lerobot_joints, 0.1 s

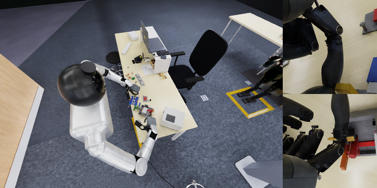R joints -42 -34 67 -82 30 26 -29, 322 -159 71, -31 13 -94, 39 92 0, 37, tips 22 90 50, 6 151 132, -22 87 78, -43 102 82, -63 120 75. L joints -22 33 -52 -86 -45 -19 3, 347 223 20, 0 1 -100, -85 53 1, 0, tips 21 -62 66, 12 -118 126, -18 -101 59, -38 -117 63, -56 -130 67. Camera 177 -462 1081, 19 52 -83, 94 -34 0
{"right_j1.pos": -42.2, "right_j2.pos": -33.9, "right_j3.pos": 67.4, "right_j4.pos": -82.3, "right_j5.pos": 30.2, "right_j6.pos": 25.8, "right_j7.pos": -28.8, "right_grip.pos": 36, "right_thumb_x.pos": 21.8, "right_thumb_y.pos": 89.7, "right_thumb_z.pos": 50.5, "right_index_x.pos": 6.5, "right_index_y.pos": 151.1, "right_index_z.pos": 132.4, "right_middle_x.pos": -22.4, "right_middle_y.pos": 86.5, "right_middle_z.pos": 78.2, "right_ring_x.pos": -43.2, "right_ring_y.pos": 102.2, "right_ring_z.pos": 81.5, "right_little_x.pos": -62.8, "right_little_y.pos": 119.5, "right_little_z.pos": 75.4, "left_j1.pos": -21.7, "left_j2.pos": 33.5, "left_j3.pos": -51.9, "left_j4.pos": -86.3, "left_j5.pos": -45.1, "left_j6.pos": -19.3, "left_j7.pos": 3.1, "left_grip.pos": 0, "left_thumb_x.pos": 20.6, "left_thumb_y.pos": -61.5, "left_thumb_z.pos": 65.8, "left_index_x.pos": 12.4, "left_index_y.pos": -117.8, "left_index_z.pos": 125.7, "left_middle_x.pos": -18.1, "left_middle_y.pos": -101.5, "left_middle_z.pos": 58.8, "left_ring_x.pos": -37.5, "left_ring_y.pos": -117.3, "left_ring_z.pos": 63.5, "left_little_x.pos": -55.6, "left_little_y.pos": -129.6, "left_little_z.pos": 67.2}

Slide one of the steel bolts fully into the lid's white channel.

{"right_j1.pos": -42.2, "right_j2.pos": -33.9, "right_j3.pos": 67.4, "right_j4.pos": -82.3, "right_j5.pos": 30.2, "right_j6.pos": 25.8, "right_j7.pos": -28.8, "right_grip.pos": 39, "right_thumb_x.pos": 21.8, "right_thumb_y.pos": 90.0, "right_thumb_z.pos": 50.3, "right_index_x.pos": 6.5, "right_index_y.pos": 150.7, "right_index_z.pos": 132.3, "right_middle_x.pos": -22.4, "right_middle_y.pos": 86.5, "right_middle_z.pos": 78.1, "right_ring_x.pos": -43.2, "right_ring_y.pos": 102.2, "right_ring_z.pos": 81.5, "right_little_x.pos": -62.8, "right_little_y.pos": 119.5, "right_little_z.pos": 75.3, "left_j1.pos": -21.6, "left_j2.pos": 33.2, "left_j3.pos": -51.9, "left_j4.pos": -86.9, "left_j5.pos": -45.2, "left_j6.pos": -19.5, "left_j7.pos": 3.7, "left_grip.pos": 0, "left_thumb_x.pos": 20.6, "left_thumb_y.pos": -61.6, "left_thumb_z.pos": 65.9, "left_index_x.pos": 12.4, "left_index_y.pos": -117.9, "left_index_z.pos": 125.8, "left_middle_x.pos": -18.1, "left_middle_y.pos": -101.5, "left_middle_z.pos": 58.8, "left_ring_x.pos": -37.5, "left_ring_y.pos": -117.3, "left_ring_z.pos": 63.5, "left_little_x.pos": -55.6, "left_little_y.pos": -129.6, "left_little_z.pos": 67.2}
